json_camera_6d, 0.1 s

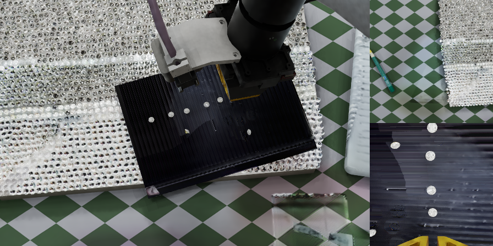R 53 -45 721, -19 49 85, -31 -85 42, 4. L -267 -88 472, 0 -9 100, 100 -2 0, 94. Camera 718, -1 -38 -93
{"right": {"position": [0.053, -0.045, 0.721], "rotation": [-0.931, 0.185, -0.316, -0.311, -0.854, 0.417], "gripper": 0.004}, "left": {"position": [-0.267, -0.088, 0.472], "rotation": [-0.022, -0.996, -0.088, 1.000, -0.022, 0.001], "gripper": 0.094}}

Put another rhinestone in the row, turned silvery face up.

{"right": {"position": [0.058, -0.058, 0.705], "rotation": [-0.957, 0.275, -0.089, -0.288, -0.882, 0.374], "gripper": 0.001}, "left": {"position": [-0.267, -0.088, 0.472], "rotation": [-0.022, -0.996, -0.088, 1.000, -0.022, 0.001], "gripper": 0.094}}
